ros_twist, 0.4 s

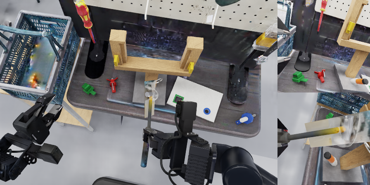R 345 37 161, 32 55 -77, 28 -83 -48, 19. L 371 333 207, 92 -20 -34, -38 -26 -89, 41. Camera 231 46 857, 32 7 -94, 21 -98 0

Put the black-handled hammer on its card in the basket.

right_twist: {linear: {x: 0.000, y: 0.000, z: 0.000}, angular: {x: 0.00, y: 0.00, z: 0.00}}
right_gripper: {position: 0.007}
left_twist: {linear: {x: -0.042, y: -0.057, z: -0.007}, angular: {x: 0.45, y: -0.24, z: -0.51}}
left_gripper: {position: 0.042}
